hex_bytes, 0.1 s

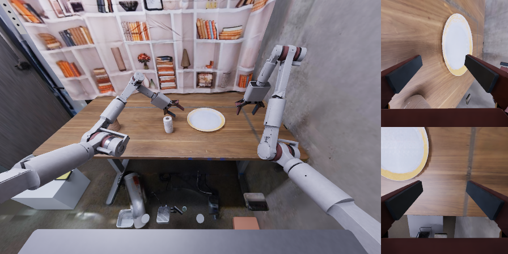R 298 417 576, -1 98 21, 100 1 1, 78. L -73 500 702, 72 68 13, 70 -70 -14, 78. Base. Head 0 42. Camera 568, 0 66 75, 100 0 0

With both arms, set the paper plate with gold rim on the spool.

8008008008008008000008177CF85E78F7FF788000800800800800800
